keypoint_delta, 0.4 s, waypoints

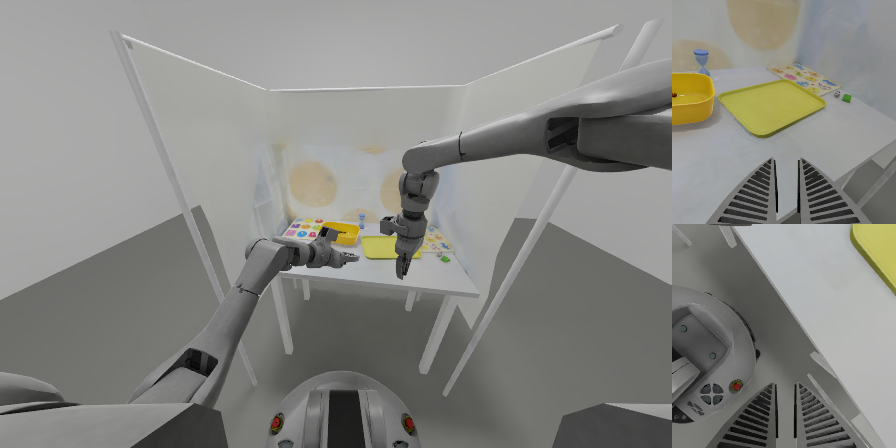R 235 464 512, 7 100 7, 69 -10 72, 18. L 73 468 613, 65 49 58, 72 -17 -67, 22. Base. Camera 592, 0 46 89, 100 0 0

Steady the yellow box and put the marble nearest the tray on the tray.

R500500500503499503497500496 L500500500497501503503499497 B520494512
